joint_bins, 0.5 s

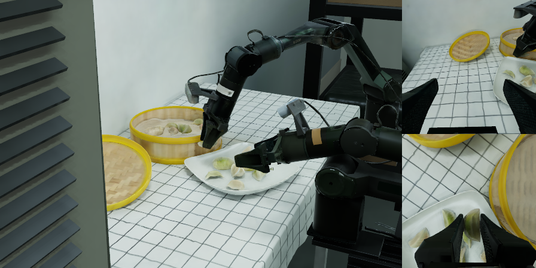R joints 52 133 -115 -12 56 23, 354 121 88, 33 18 -93, 56 -83 4, 25. L joints 0 0 0 -3 23 9, 174 297 160, 94 2 -33, -3 -99 -16, 99. Camera -156 1245 619, 39 -84 -38, -91 -42 0

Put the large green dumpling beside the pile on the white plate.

128 142 134 126 109 130 52 128 128 128 128 128 128 255
